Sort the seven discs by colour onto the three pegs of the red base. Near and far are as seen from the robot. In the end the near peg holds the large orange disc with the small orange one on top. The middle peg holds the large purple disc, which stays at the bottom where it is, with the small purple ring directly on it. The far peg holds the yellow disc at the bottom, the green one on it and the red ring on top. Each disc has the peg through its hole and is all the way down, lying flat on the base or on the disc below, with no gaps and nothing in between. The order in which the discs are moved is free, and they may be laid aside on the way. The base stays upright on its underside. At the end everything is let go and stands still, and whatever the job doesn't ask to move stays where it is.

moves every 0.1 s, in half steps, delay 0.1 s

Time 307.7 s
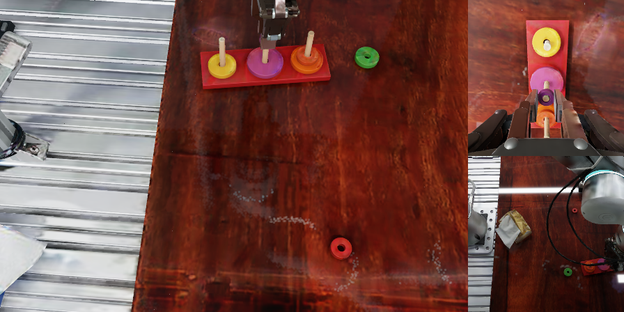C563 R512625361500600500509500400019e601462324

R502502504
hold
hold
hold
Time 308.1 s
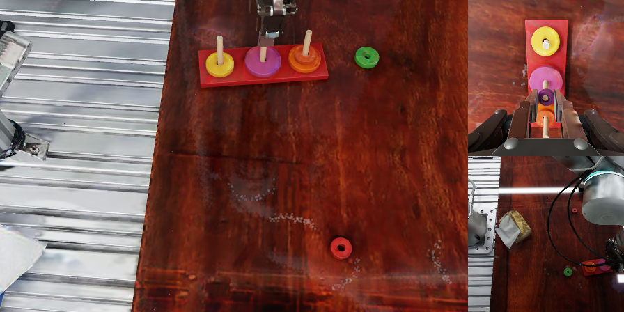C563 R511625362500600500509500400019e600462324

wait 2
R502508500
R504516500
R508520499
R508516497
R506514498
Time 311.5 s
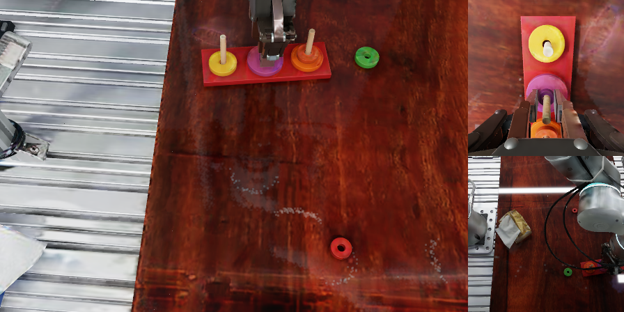C563 R512636362499600500509500400019e594467325

R502500500500500498540
R500486500500500500540
R498470500502500500532
R496446500502500502518
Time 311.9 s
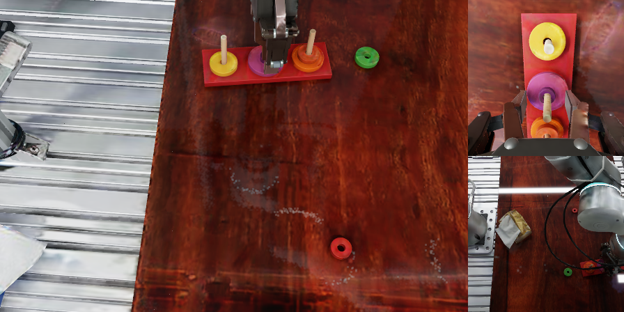C563 R513635362501600500509500400053e595466325

R492430501500498502505
R492448503
R486474507
R494492504
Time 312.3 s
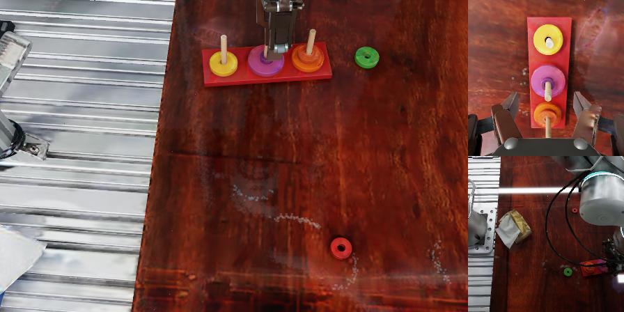C563 R513626362500600500509500400064e600462324

R498496502
R498496502
R498496502
R498496502
R498496500
hold
R514508505e504498502
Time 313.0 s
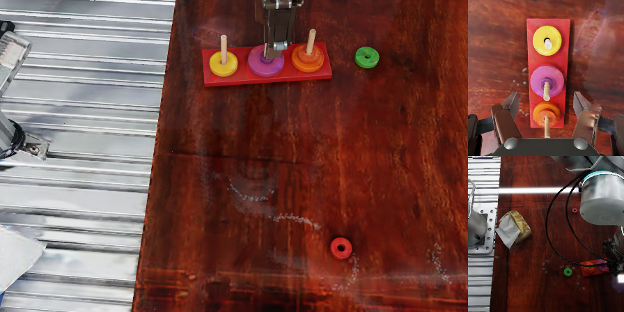C563 R513625362500600500509500400064e601462324

R555530514e513494509
R612556522e524490520
R662574520e532486526
R683574507500504494500e534486526
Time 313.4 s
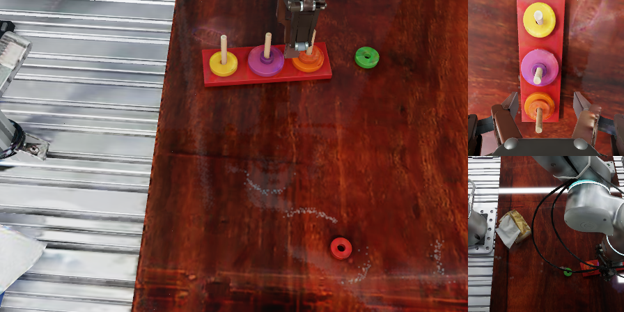C563 R523631366497600501510501401064e603461326

R668560494498502494500e532488520
R623540485498500494500e523492514
R562520491e511496507
R522506492
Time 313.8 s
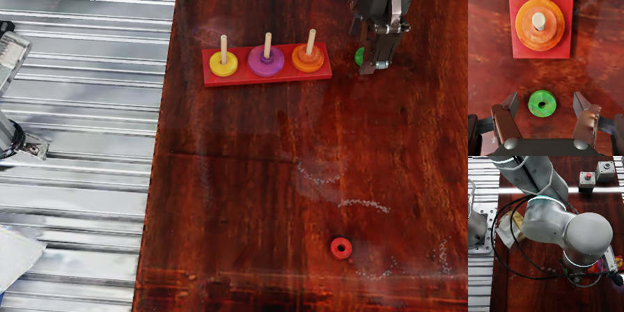C563 R548640366499600501509501400064e608459330

R504500496
hold
hold
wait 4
R500500500500500500460
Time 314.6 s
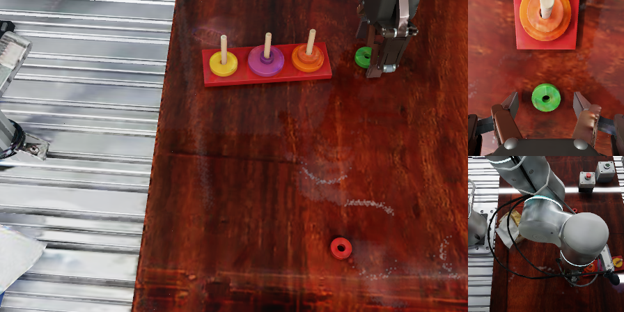C563 R549641366500600500509501400064e609458330

R500500500500500500460
R500500500500500500460
R500502500500500500460
R500502500500500500466
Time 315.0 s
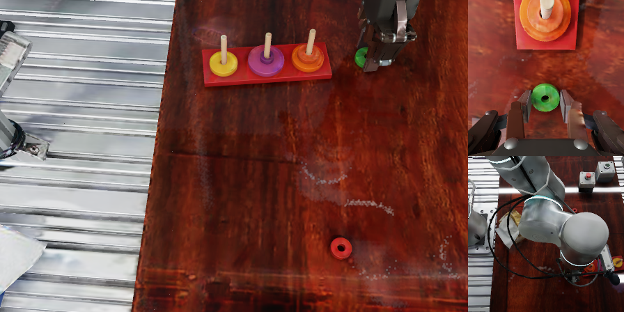C563 R549641366500600501509501400035e609458330

R502500500500500498466
R500486500500500498466
R498470500
R482454501
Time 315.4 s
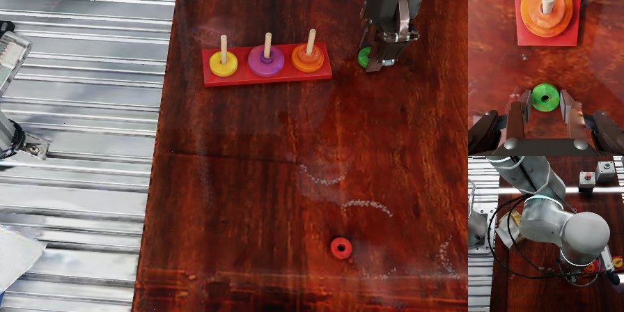C563 R550640365501600500509500400035e610458330

R468448500
R450436500
R440426498
R430420499
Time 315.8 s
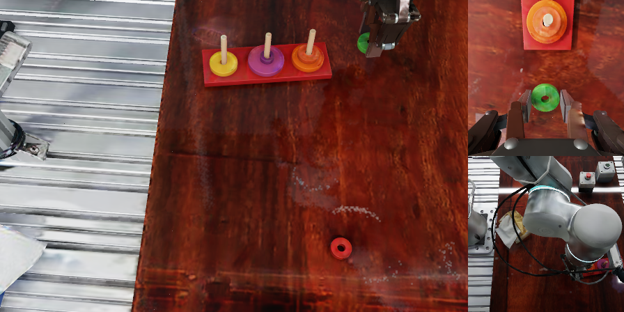C563 R547630365503600500508500400035e617454328

R430422499500500506490
R452450500
R474476500
R496496498
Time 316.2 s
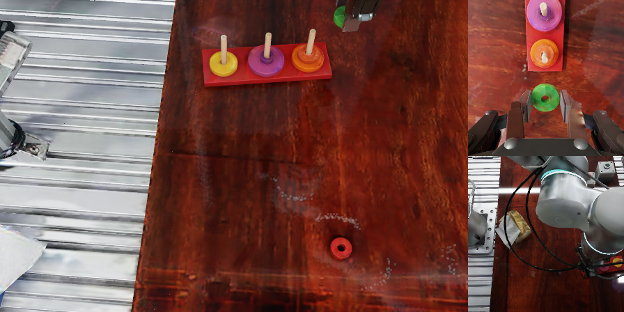C563 R537619365500600500509500400035e621452326

hold
hold
R487502493498498504490e496502502
R455508481493496515490e489506511
R418514472488494527490e476514524
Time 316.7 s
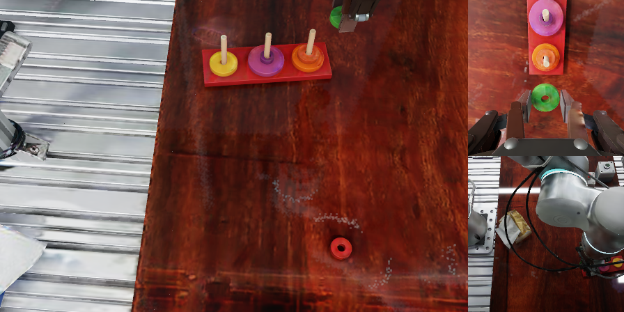C563 R534619364497600499510499400035e621453327

R394514472485496535490e467522537
R384510478485500539490e465526545
R389502492489504541490e468528551
R408498503493506537490e473528548
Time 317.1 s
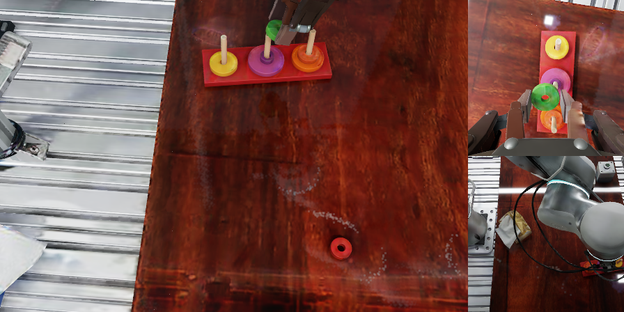C563 R515620360474596490513494401035e616456332

R434498509496506528490e479524542
R461498509497506516490e488516529
R484502501498502506490e495508514
R494500500
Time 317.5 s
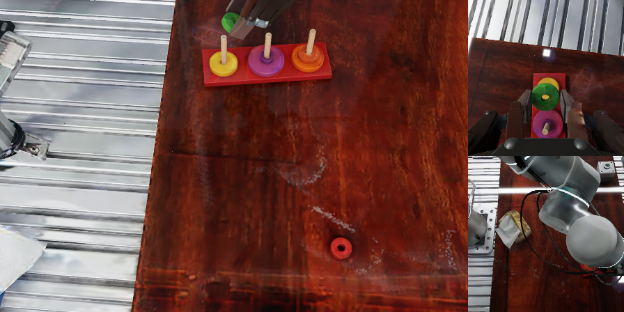C563 R501619361454588489511494401035e612460340

hold
hold
hold
hold
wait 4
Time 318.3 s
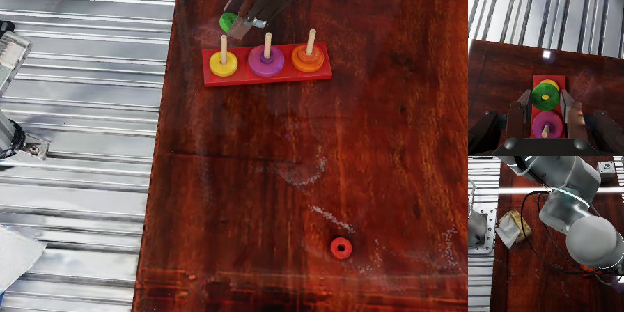C563 R500619361453588489511494401035e612460340

R498508500
R496514498
R498512498
R498510496
R496510496
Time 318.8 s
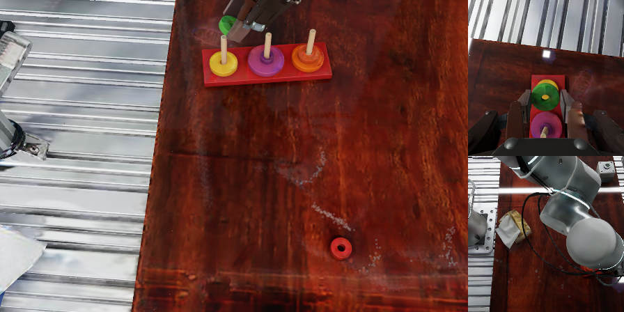C563 R500620362453588489511494401035e610461341

R496508494
R496508494
R494506496
R494508496
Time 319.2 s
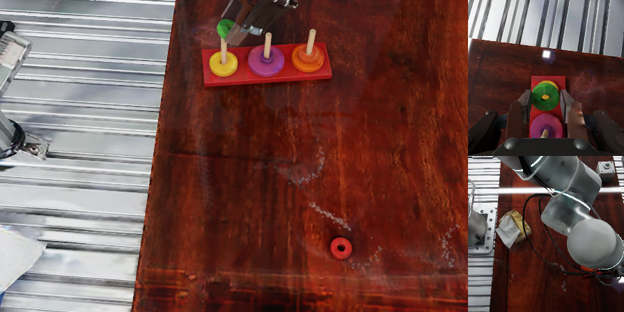C563 R499622362453588489511494401035e609462341

R494508494
R494506496
R494504498
R494504498
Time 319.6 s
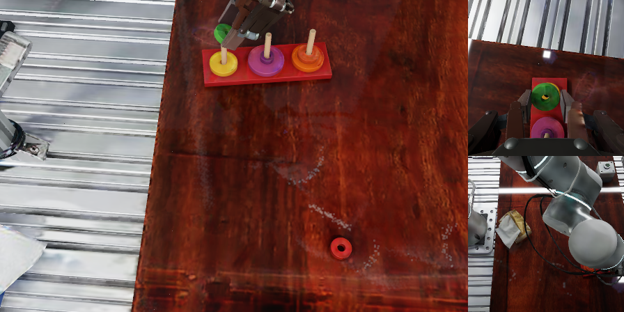C563 R498623361453588489511494401035e608463342

R496504498
R498504498
R496502500
R496502500
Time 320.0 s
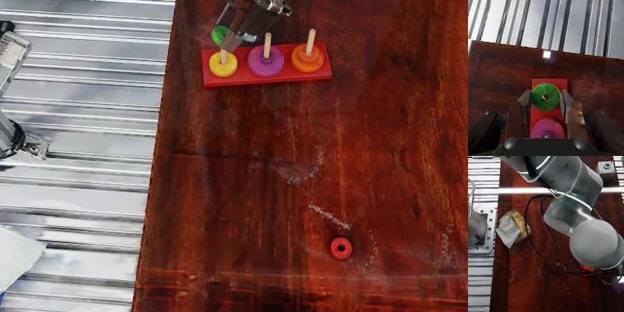C563 R498624361453588489511493401035e607464342

R496502500501500492490
R496504498503500486490
R494502500507498481490
R498502502506500477490
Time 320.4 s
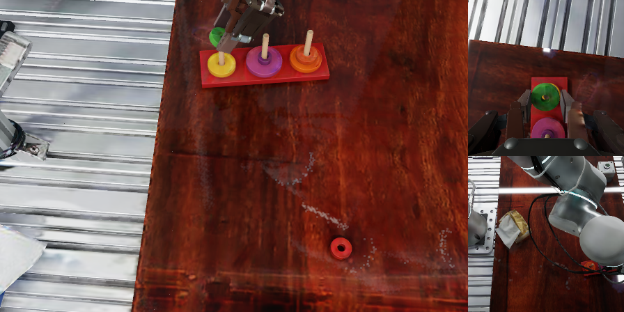C563 R497624360458590490510493401035e605463339

R498502504508498475490
R498500504508498473490
R496500504508500471490
R492498507510498471490
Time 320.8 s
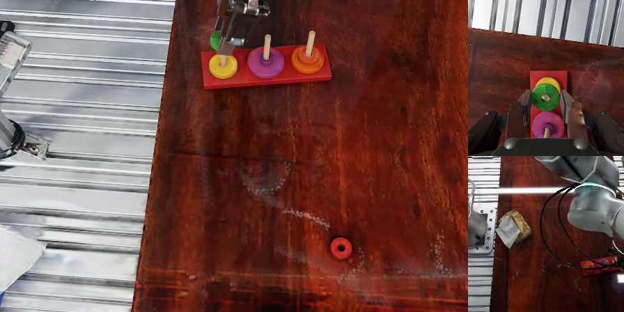C563 R497625360475596493509495400035e601463330

R486496507510498471490
R482494505510498469490
R478492506507498483490
R474492504
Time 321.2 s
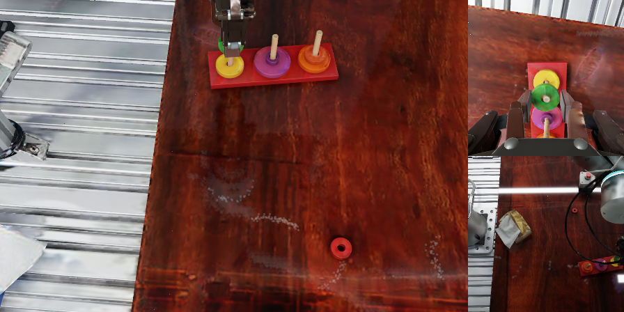C563 R500626360499600498508499400035e594467326

R492496507
R500500504
hold
hold
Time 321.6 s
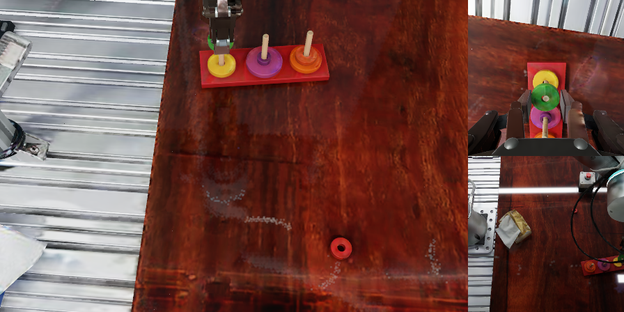C563 R496625360500600500509500400035e592468325

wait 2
R502510500
R504518502
R506522502
R506516500
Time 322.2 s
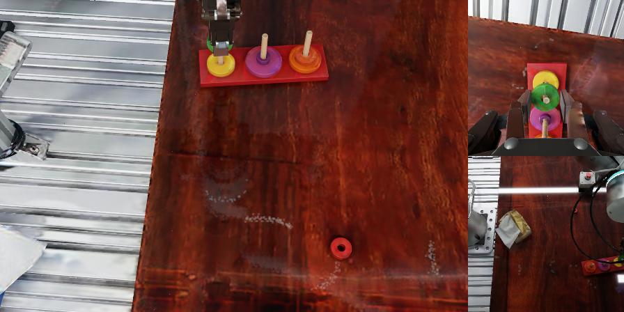C563 R496626361499600500509500400035e592469325

R504514500
R502514500
R504516500
R504516500
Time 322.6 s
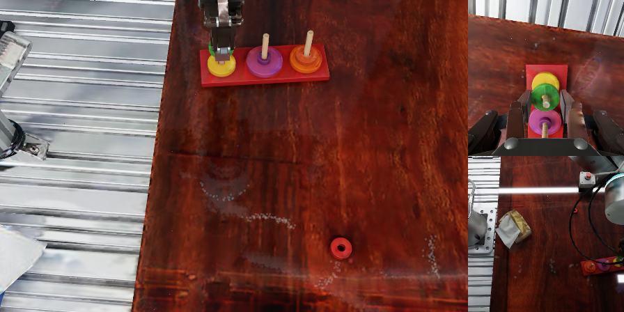C563 R497629361500600500509500400035e590470325

R504514500
R504514500
R504512500
R504512500
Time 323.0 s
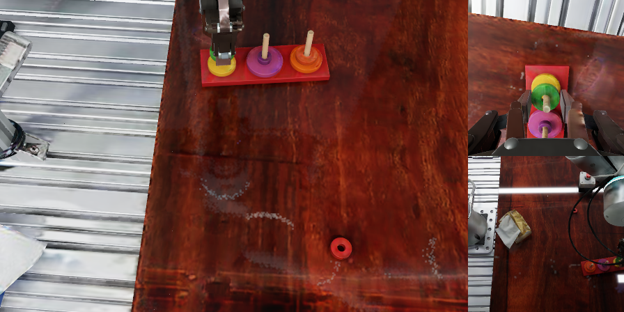C563 R497631361500600500509500400035e589471325

R504510500
R504510500
R502508500
R502508500
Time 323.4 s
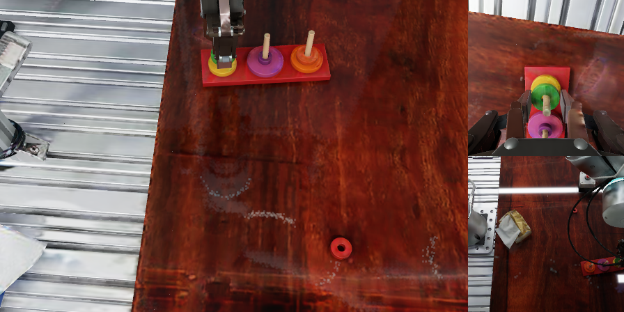C563 R497633361500600500509500400035e588471325

R502508500
R502506500
R502508500
R500508500
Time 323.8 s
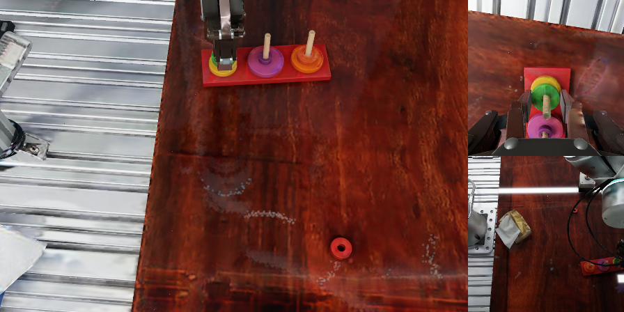C563 R497634361500600500509500400035e588472325

R502508500
R500508500
R500508500
R502508500
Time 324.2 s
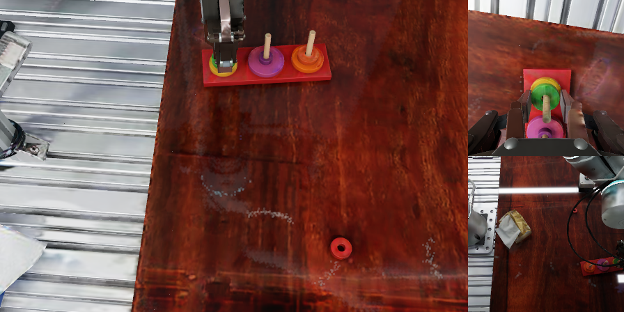C563 R497635361500600500509500400035e587472325

hold
hold
hold
hold
R502500500500500500520
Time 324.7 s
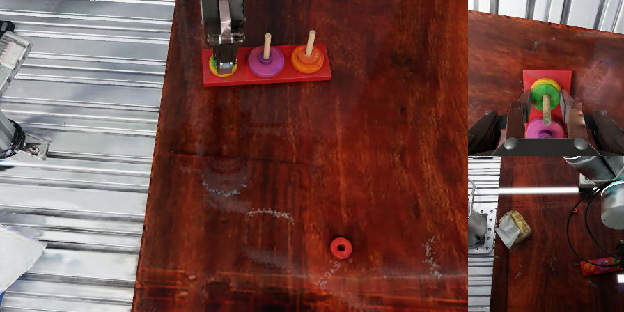C563 R497636361500600500509500400035e587473325

R502500500500500500520
R502490500500500500520
R500478500500500500512
R496456500
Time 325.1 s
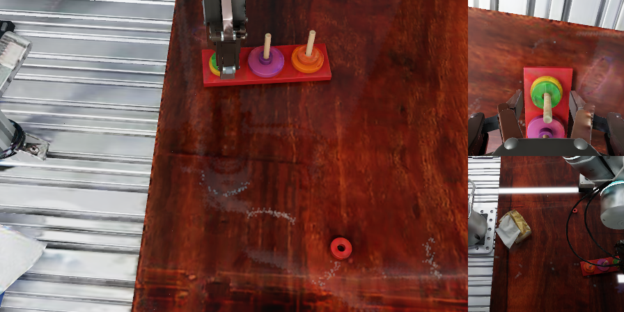C563 R498636360500600500509500400055e588472325

R492444503
R488442503
R490446501
R498454494
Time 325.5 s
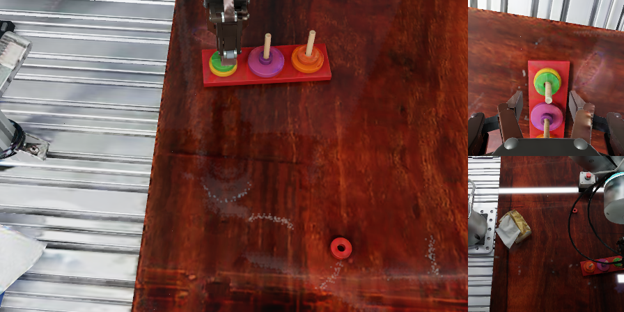C563 R498628360501600500509500400055e591469325

R501462488
R508466475
R513466463
R508476471
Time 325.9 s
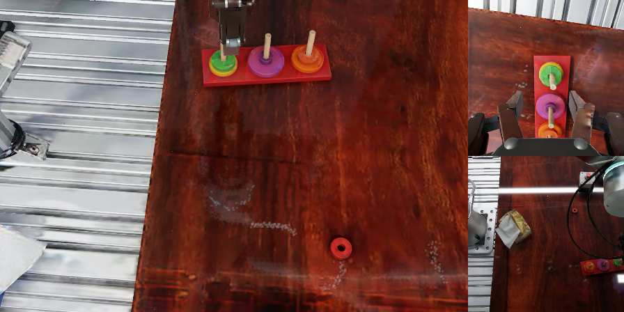C563 R499621359500600500508500400055e596465324

R501488486
R500498498
hold
R502504478500498500500e501498492
R515520425500488500500e504494474
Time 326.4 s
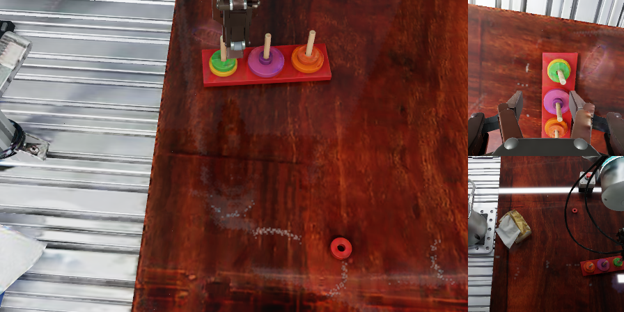C563 R500619355500600500509500400055e599463322

R536542357500476500500e509488453
R570562302500464498500e515484435
R606570278500458496500e523482428
R635568290500458494500e531480430
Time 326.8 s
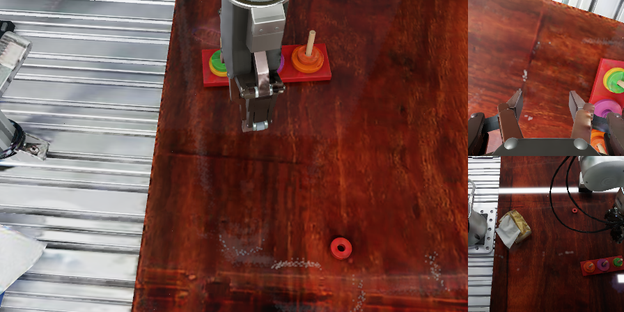C563 R506626328497600500525501403055e601461313

R643558323500460494500e534482437
R629544372502468494500e531486452
R593528425502478496500e522490470
R546512471500490498500e511496487
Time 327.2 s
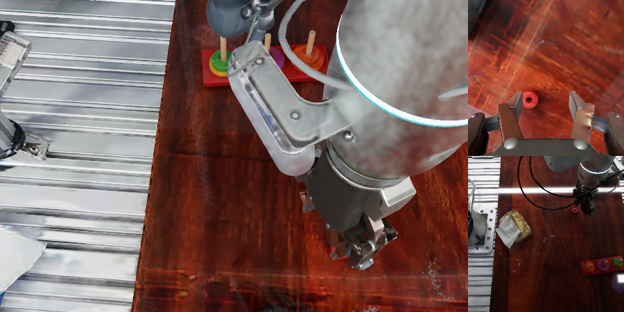C563 R529636296499600500547500412055e606458303

R514502495
hold
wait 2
R498508500e492504497
R498524500e479512491
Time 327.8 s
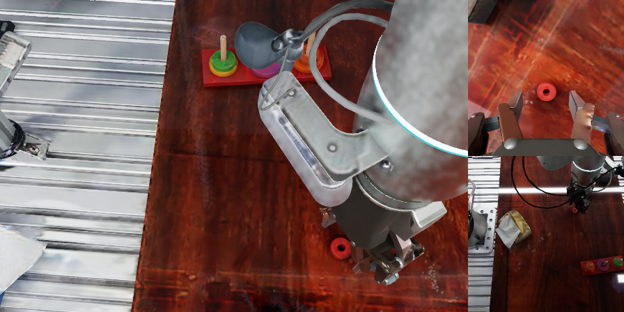C563 R533637294500600500550500413055e607457301

R502530502e473516492
R506520502e484510495
R504508502
hold
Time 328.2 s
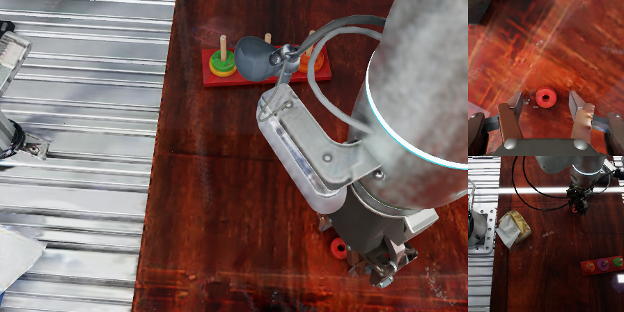C563 R533640294500600500550500413055e604459300

hold
hold
R500502500500500500460
R500500500500500500460
R500500500500500500460
